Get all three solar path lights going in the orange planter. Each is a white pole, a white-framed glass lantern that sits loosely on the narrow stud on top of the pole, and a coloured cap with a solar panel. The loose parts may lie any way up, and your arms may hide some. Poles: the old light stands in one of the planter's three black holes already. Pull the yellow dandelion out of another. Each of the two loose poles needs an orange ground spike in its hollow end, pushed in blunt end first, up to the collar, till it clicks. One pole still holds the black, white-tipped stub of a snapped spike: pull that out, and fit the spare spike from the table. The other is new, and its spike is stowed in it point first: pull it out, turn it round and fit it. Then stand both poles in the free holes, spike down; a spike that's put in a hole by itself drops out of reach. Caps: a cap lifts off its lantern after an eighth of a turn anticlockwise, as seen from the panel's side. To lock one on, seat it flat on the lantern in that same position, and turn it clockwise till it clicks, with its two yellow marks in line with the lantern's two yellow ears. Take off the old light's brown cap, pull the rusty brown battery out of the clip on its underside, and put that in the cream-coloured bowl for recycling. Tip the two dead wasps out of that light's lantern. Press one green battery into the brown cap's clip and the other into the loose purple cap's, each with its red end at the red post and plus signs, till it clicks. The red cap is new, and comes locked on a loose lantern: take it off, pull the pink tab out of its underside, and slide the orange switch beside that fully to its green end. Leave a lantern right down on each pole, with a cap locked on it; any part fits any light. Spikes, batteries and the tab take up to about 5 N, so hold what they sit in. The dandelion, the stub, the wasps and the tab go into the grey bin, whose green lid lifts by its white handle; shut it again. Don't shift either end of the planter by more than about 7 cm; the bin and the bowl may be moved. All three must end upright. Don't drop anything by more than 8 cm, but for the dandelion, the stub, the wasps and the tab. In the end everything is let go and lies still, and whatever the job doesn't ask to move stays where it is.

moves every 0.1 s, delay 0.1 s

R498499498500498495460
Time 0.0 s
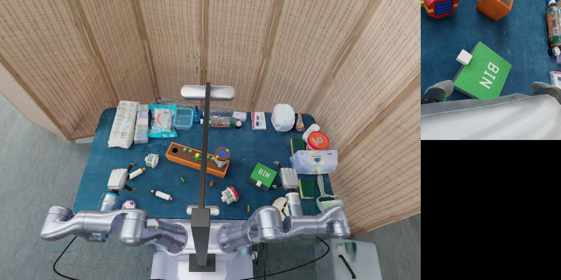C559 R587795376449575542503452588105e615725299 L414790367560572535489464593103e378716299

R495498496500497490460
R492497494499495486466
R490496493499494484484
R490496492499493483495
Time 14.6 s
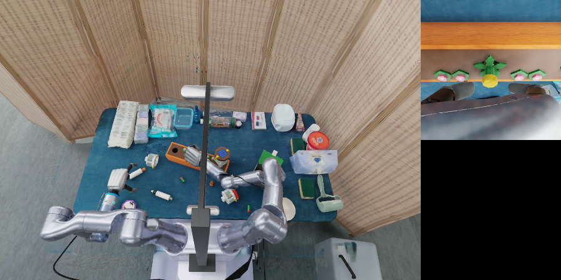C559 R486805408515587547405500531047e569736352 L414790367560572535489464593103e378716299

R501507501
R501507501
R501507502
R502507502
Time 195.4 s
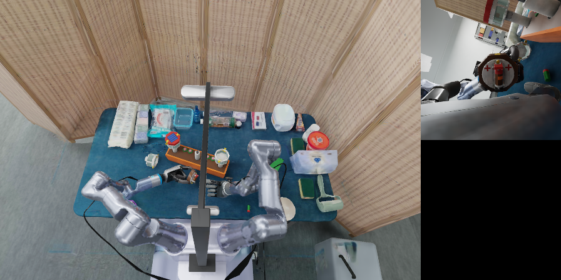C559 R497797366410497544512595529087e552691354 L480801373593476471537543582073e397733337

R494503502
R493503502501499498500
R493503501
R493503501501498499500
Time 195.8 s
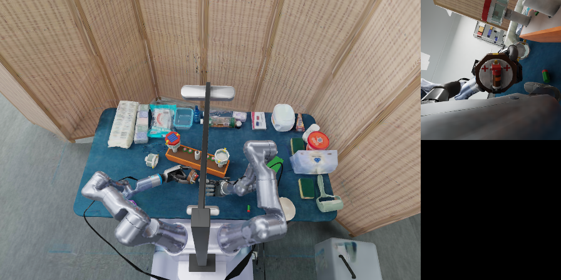C559 R494798367410498544513594531087e548692354 L480801373593476471537543582073e397733337

R494504501
R496502500
R498500500
hold
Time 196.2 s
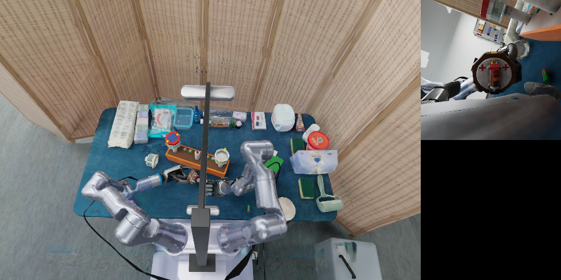C559 R493799367409499542513594531087e546692354 L480801373593476471537543582073e397733337

hold
R499500500500500500460
R499500500500500500460
R499500500500500500462
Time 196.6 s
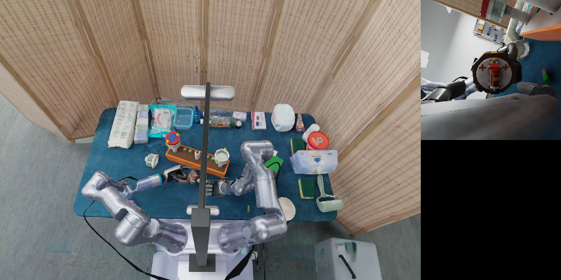C559 R493799367409499542514594531061e546692354 L480801373593476471537543582073e397733337

R499500500500500500481
R499500500500500500493
hold
hold
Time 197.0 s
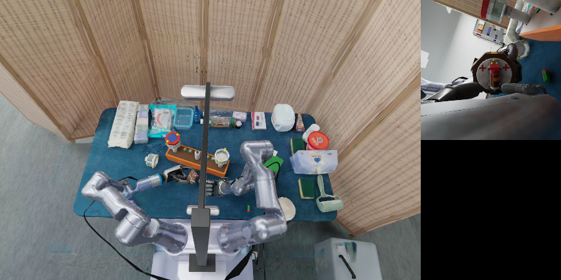C559 R493799367410499543514594531029e545692354 L480801373593476471537543582073e397733337

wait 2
R496502503
R492503506500499499500
R491502506
R492501504
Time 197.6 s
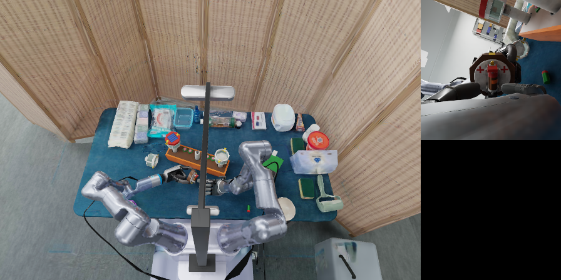C559 R491799369409500542514594531029e544692354 L480801373593476471537543582073e397733337

R494501502
R495500502
R495500503
R494500503
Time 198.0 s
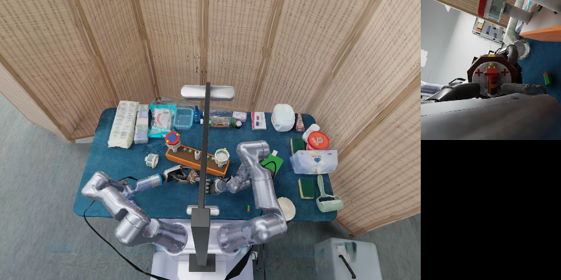C559 R488799370409500542514594531029e542692354 L480801373593476471537543582073e397733337

R494500502
R495500502
R497500501
hold
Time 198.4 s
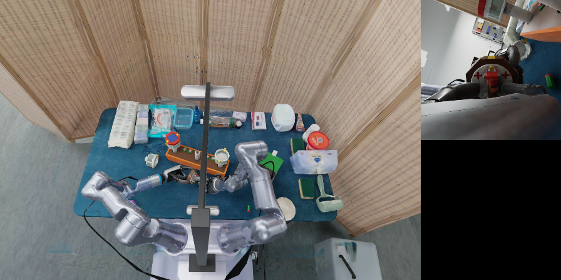C559 R486799371409500542514594531029e541692353 L480801373593476471537543582073e397733337

hold
hold
R500500500500500500472
R500500500500500500472
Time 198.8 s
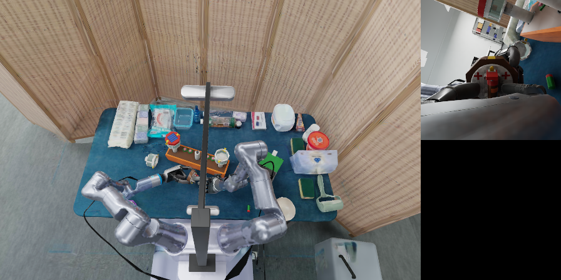C559 R486799371409500542514594531029e540692353 L480801373593476471537543582073e397733337

R500500500501500500491
R500500500501500500491
R500500500500500500491
hold
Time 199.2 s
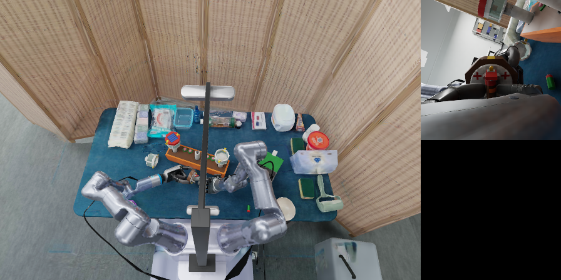C559 R486799371409500542514594532013e540692353 L480800373593475471537543582073e397733337

hold
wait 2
R508500497
R515500494
R527499495501500499491
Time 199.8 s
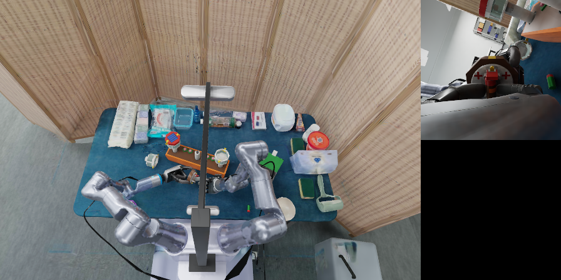C559 R486799371409499541514594532013e541692353 L480800373592475471537543582073e397733337

R535496499504500498491
R527496501503501498491
R524493508504500498491
R527489514507498498491
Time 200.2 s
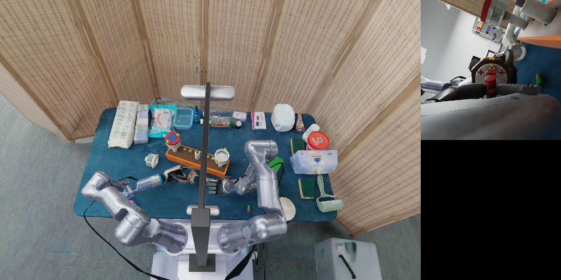C559 R498798370409500541516592536013e551691354 L480801373593476471537543582073e397733337

R533489518508499497491
R523493512505500498491
R522492512505500498491
R527490514507498497491
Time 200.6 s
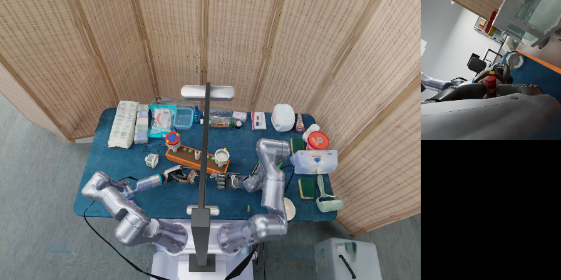C559 R508794375408499539518588544013e560688352 L480801373593476471537543582073e397733337

R533489517508499496491
R523493512505500498491
R522492513505499498491
R527491514507498497491
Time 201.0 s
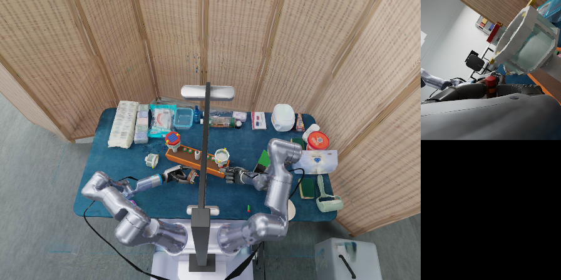C559 R518790381407499537520583552013e568685349 L480801373593476471537543582073e397733337

R532488519509499497491
R523492512505500498491
R523492512505499497491
R526491512507498497491
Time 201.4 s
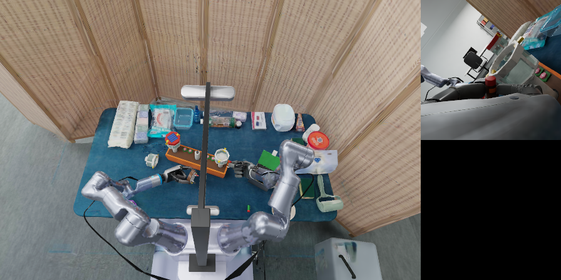C559 R528787386407499536522577559013e576683345 L480801373593476471537543582073e397733337

R533489517509498496491
R522492511506499497491
R523493508506499497491 L498500500502498500490
R529492506507497495491 L495500500505496501490
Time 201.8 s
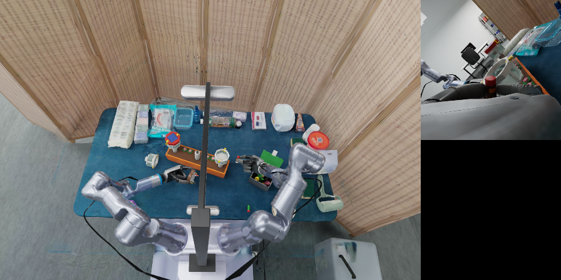C559 R539783391405501532524570568013e583682340 L479801373593476471537542583073e397733337

R537490510508497494491e512496488 L494499500506495500490
R524492507506498496491 L496499500503496499490
R525495501506497494491 L495499500504495500490
R531495498506497493491 L494499499507493501490
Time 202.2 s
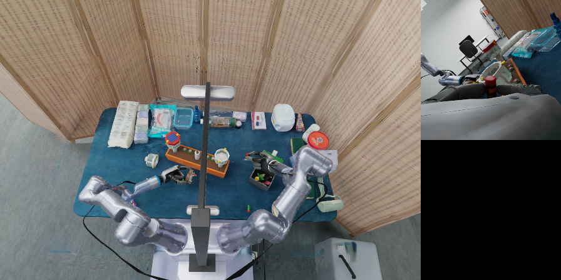C559 R550780394404504529525562575013e588680336 L477801373595479475531537588073e394735332

R539494498507497491491 L492498499507492500490
R526496498506498494491 L496498500505495499490
R525496496506498494491 L497498500504496499490
R530496492506496492491 L496498500505495500490
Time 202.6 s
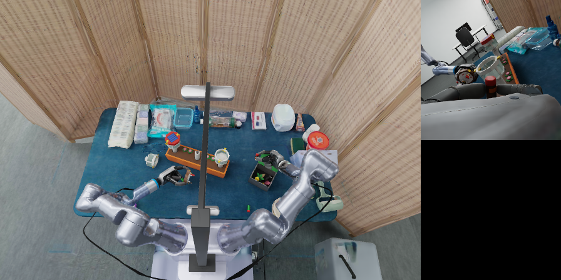C559 R562778392404512525528552581013e591680332 L474801373597483481524528593073e391738326

R538497490506496490491 L494499500505494500490
R525498493504498493491 L497498500504496499490
R523498492504498493491 L498499500503497499490
R528496489506496492491 L497499500504497500490
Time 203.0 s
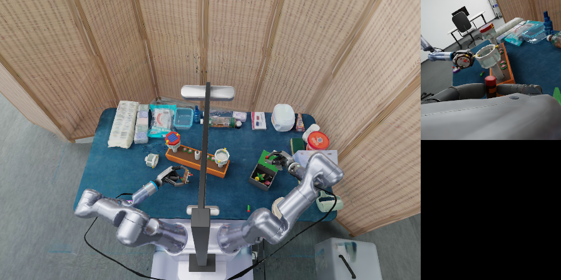C559 R574777389405522522529543586013e594679329 L472801373598484486518522596073e390740322

R537497487507497490491 L496500500504497500490
R523498492504498494491 L498499501502498500490
R521498491504497494491 L499499500502497500490
R526498486506495490491 L497499500504496500490
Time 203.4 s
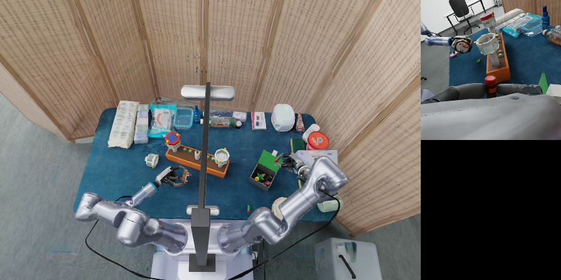C559 R585776385407531519529533590013e597680325 L471801373598486489514518597073e389742319

R533498483506496489491 L496499500504496500490
R529497481506495490491 L496499500504497500490
R528498478506493489491 L496499500504496500490
R523499480504494490491 L497500500504497500490
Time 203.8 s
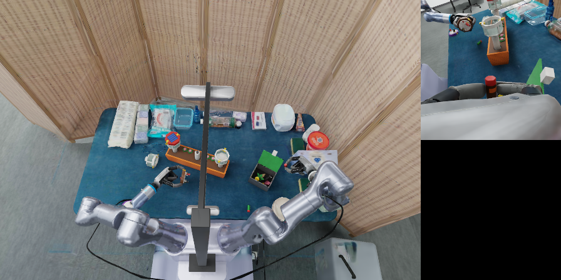C559 R597776378411544515526521594013e600681321 L469801373599487493509513599073e389744316

R519499478504493490491
R519498473504491488491
R516499477503494491491e507501486
R514499476503493491491e507501486
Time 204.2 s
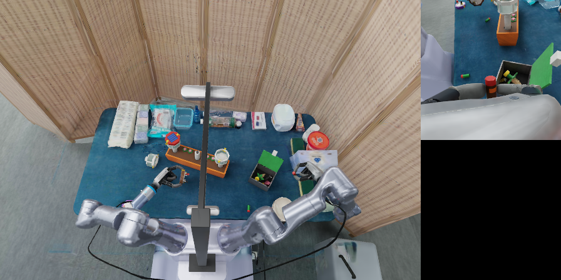C559 R605776368418557508518512598013e603682317 L468801373599487494507510599073e389746314

R513499472504491489491
R511499477503493491491
R509501476503492491491
R510503471504488488491
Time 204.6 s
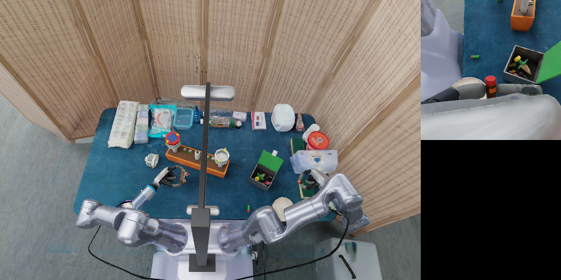C559 R610776358427568502508506600013e606684312 L468800373599487494507510599073e389746314

R506509470504487488491
R501512474504486489491
R496514478504485491491
R494515481504484491491
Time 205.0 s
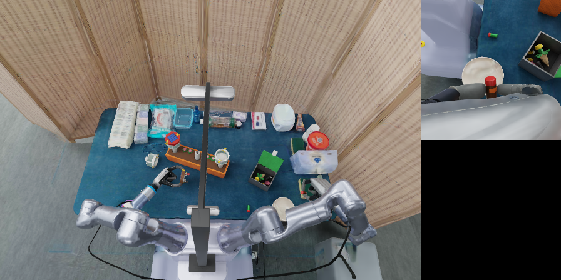C559 R612780347442581493488500599013e609688309 L468800373599487494507510599073e390746314

R488523485504484491491
R485529488504485492491
R488519493502491497491
R489519498502494497491
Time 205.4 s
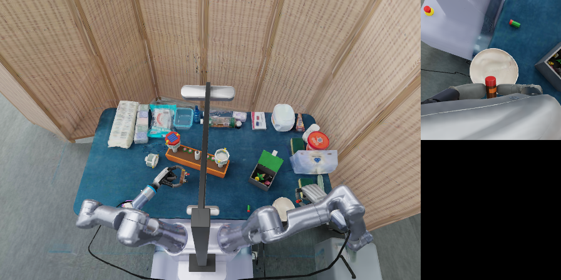C559 R609790341455588486467498594013e612695308 L468800373599487494507510599073e390746314

R487526500504492495491
R488520499502495498491
R490518499501496498491
R489523501503494497491
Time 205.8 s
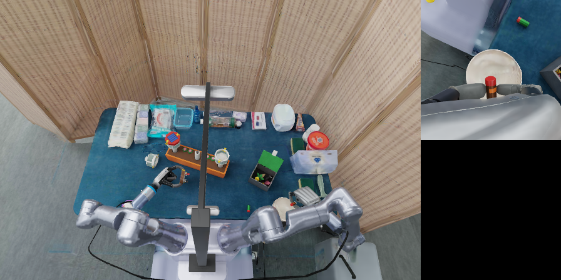C559 R605798340462591485458497591013e614702308 L468800373599487494507510599073e390746314

R487526500502494498491
R489524500502495497491
R492521500502497498491
R494518500501498499491
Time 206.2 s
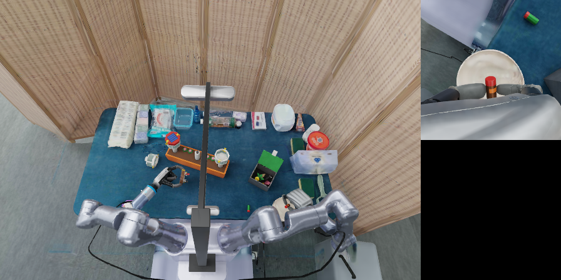C559 R600807340467593485451496587013e614709309 L468800373599487494507510599073e390746314

R498510501
R499508501
R500510501
R499508500
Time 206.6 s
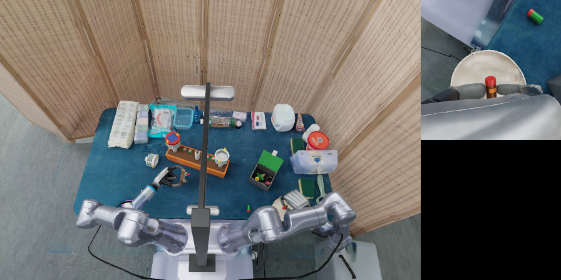C559 R599812340468594486449496586013e615713309 L468800373599487494507510599073e390746314

R500506500
R501506500
R500504500
R500504500
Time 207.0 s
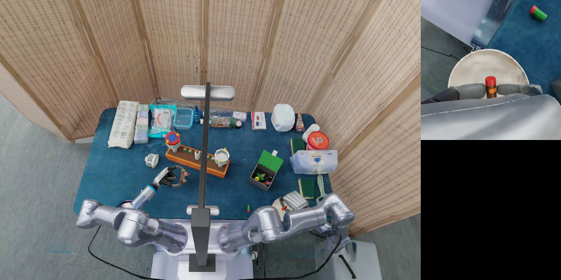C559 R599815340468594485449496586013e615716309 L468800373599487494507510599073e390746314

R500506501
R500508500
R500507500
R500504500
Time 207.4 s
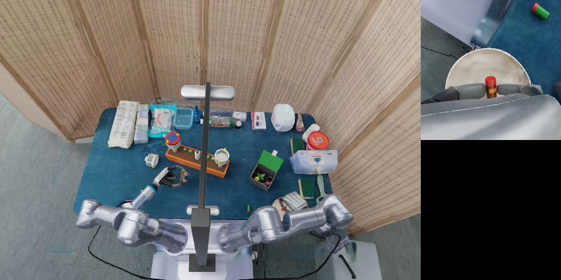C559 R599817340468594486449496586013e615718308 L468800373599487494507510599073e390746314

hold
hold
hold
R500500500500500500519
R500500500500500500519
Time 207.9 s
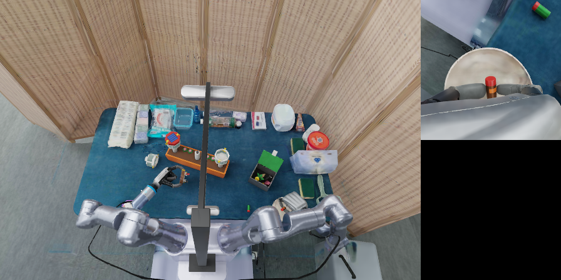C559 R599818340468594486449496586013e615719308 L468800373599487494507510599073e390746314

R500500500500500500513
R500500500500500500505
hold
hold
